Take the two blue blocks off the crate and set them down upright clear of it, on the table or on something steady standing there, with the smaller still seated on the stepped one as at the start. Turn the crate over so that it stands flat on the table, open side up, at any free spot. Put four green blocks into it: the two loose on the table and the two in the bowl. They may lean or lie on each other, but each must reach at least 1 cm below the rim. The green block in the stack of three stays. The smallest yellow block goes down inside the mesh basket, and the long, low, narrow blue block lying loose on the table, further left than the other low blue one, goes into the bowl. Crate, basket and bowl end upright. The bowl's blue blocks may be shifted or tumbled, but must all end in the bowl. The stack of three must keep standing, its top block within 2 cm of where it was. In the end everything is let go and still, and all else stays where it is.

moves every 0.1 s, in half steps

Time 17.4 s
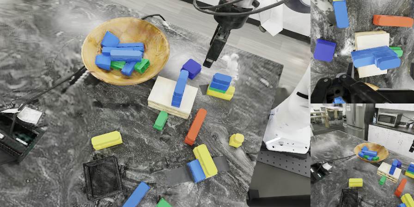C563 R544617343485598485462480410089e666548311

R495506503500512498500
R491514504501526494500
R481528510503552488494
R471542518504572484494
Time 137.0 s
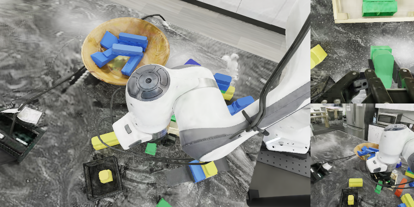C563 R503658292501600500596499472030e609541317

R496500499
R496498499
R496498499
R496498499
R502482509
R506464518
R527462551
R549464581
R579474620500498500490
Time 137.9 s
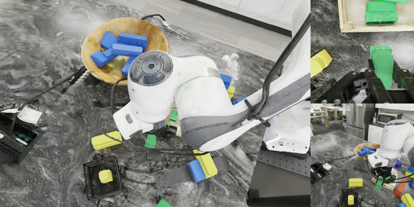C563 R504654299500600500596500473030e612540318

R603482644
R602500630500496498490
R594516603
R564540551
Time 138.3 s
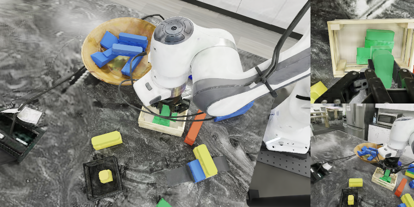C563 R515655319501600500596499474030e622539320

R536558514
R517560498
R508556494
R503538495
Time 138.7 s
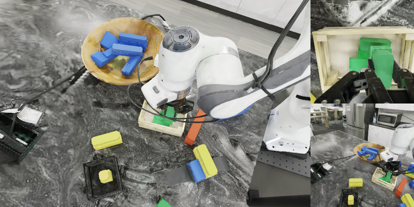C563 R518663320501600500597499474030e622539320

R501522496
R501510496502500502514
R501504496502500502509
R501502496502500502509
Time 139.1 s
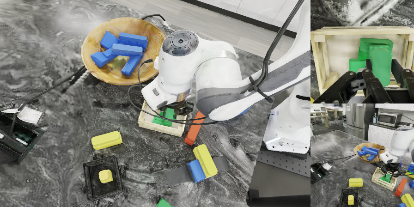C563 R518664320501600500597499474037e620539320

hold
hold
hold
hold
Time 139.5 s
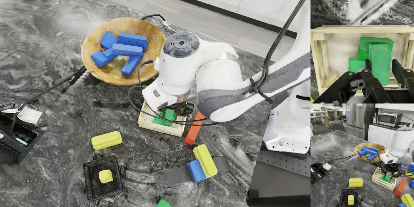C563 R518665319500600500597500475039e621539320

hold
hold
hold
hold
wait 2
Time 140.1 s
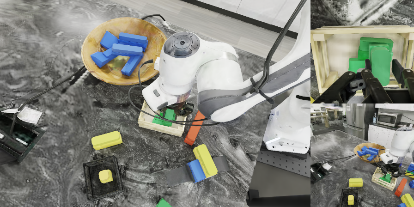C563 R518665319500600500597500474039e621539320

hold
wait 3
R500482500
R500464500
R501446480500492500500
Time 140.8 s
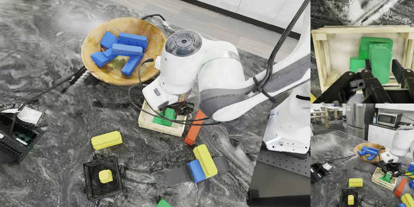C563 R518663319498600500597502474039e622539320

R501434457498484498500
R499446412499462496505
R497464376499444494505
R495484349499430494508
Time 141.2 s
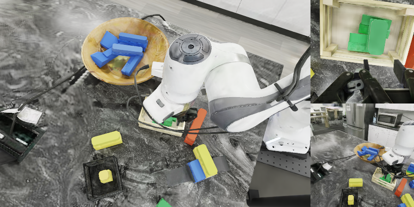C563 R517655306497600501600504491045e626538319

R493496339500424492500
R490504336498424491507
R486508335498424489500
R482510336498422489507
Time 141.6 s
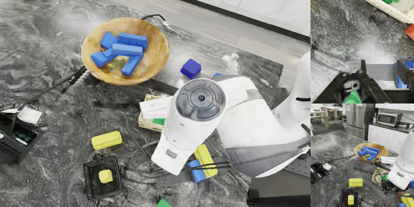C563 R518654281495600501596504529053e623539316

R480512334498422489500
R478512345500426490506
R477512357500432490500
R478512386502442490500
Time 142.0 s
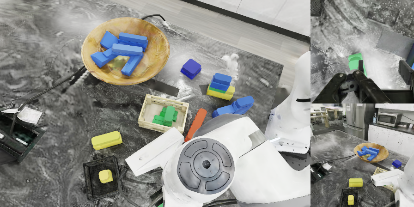C563 R517655258495600500580504560060e615540312

R481512412502450490500
R482514436502464490500
R485516449500474490500
R487514466500484490500
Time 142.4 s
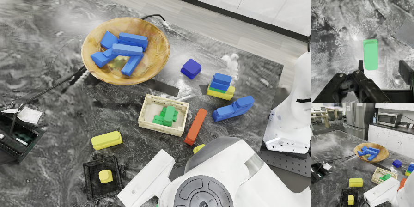C563 R515656248496600500569503572060e609542309

R490512479500488490500
R492508490502492490500
R495504495502492492500
R495502495502494492500
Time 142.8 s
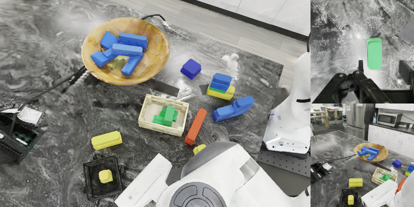C563 R515657247497600500568502574060e606542308

R497502495502494492500
R495504495501494494500
R497504495
R498504498
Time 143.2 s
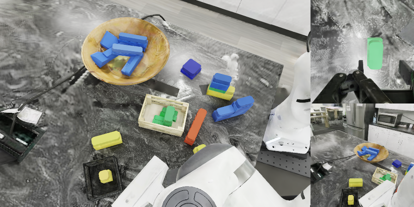C563 R514657246499600500566500575060e605543308

hold
hold
hold
hold
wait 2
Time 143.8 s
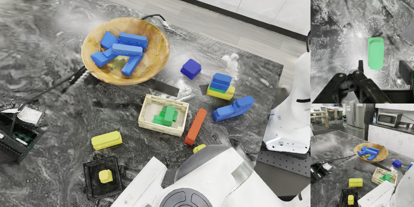C563 R514658246500600500565500576060e604543308

hold
hold
hold
hold
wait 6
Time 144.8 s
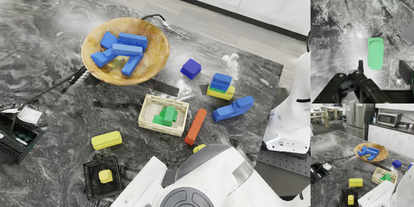C563 R514657246500600500565500576060e604543308

hold
hold
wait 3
R498516498
R497532497
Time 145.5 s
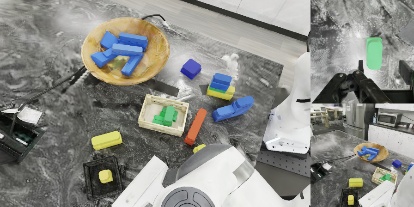C563 R515658246500600501565499576060e604543308

R497554497
R491570494
R486582491
R484584490
